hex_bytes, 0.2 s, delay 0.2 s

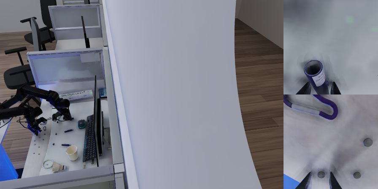R -800 1293 1219, -1 100 -2, 80 0 -60, 21. L -553 1236 1329, 35 93 13, -33 -1 94, 24. Camera 1305, 0 60 80, 100 0 0

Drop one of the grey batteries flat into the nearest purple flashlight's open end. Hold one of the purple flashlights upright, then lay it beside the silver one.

7FC7FF7F98037F3800FFF8058037FB80280E7F5FFF
